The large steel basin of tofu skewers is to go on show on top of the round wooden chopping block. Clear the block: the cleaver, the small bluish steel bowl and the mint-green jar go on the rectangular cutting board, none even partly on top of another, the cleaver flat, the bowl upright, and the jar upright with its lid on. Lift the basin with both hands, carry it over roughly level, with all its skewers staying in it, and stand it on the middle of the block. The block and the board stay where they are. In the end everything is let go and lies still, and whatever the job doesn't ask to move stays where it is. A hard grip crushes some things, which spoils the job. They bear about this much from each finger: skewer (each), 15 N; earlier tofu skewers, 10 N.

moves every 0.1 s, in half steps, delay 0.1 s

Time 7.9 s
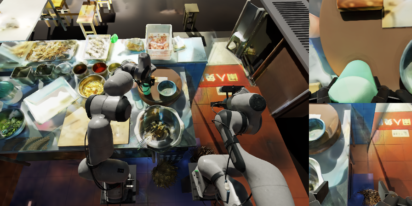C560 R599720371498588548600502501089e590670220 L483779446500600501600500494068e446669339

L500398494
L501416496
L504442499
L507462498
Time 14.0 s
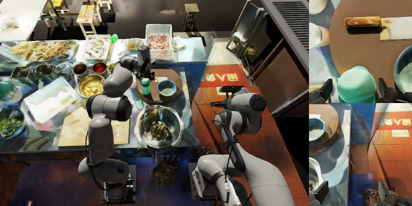C560 R599720371498588548600502501089e590670220 L482768453499600503600501494084e446670340

L502500488494500500500
L501500490494500500500
L501500490494500498500
L503500492
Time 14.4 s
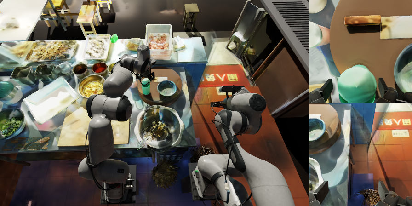C560 R599720371498588548600502501089e590670220 L482768452499600502600501494084e446670340

L505498497
L504498499
L506496502
L506496502
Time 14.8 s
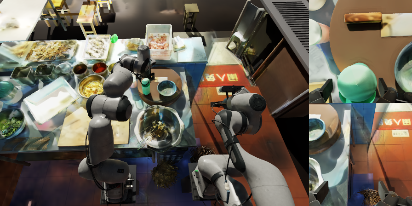C560 R599720371498588548600502501089e590670220 L482768451499600500600501494084e446670340

L503498503
hold
hold
hold
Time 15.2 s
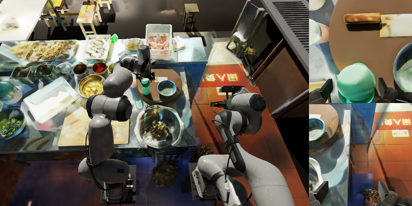C560 R599720371498588548600502501089e590670220 L482767451500600500600500495084e446670340

hold
L499502502
L499500502
L499500502500502500460
L499500502500500500460
L499500502500500500460
L499500502500500500460
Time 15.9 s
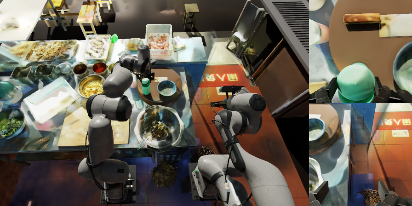C560 R599720371498588548600502501089e590670220 L482767451500600500600500494069e446670340

L502502501500500500460
L502502501500500500460
L502502501500500500460
hold
